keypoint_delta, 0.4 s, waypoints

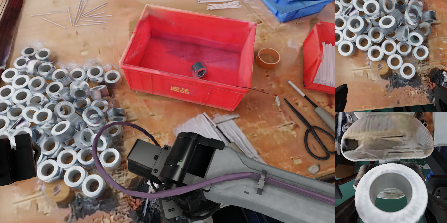R 42 542 50, 5 98 -17, 97 -1 25, 61. L -282 391 119, -8 89 45, 98 -1 19, 90. Camera 702, 0 88 47, 100 0 0

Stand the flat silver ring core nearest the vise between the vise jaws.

R502517493541499505462500485
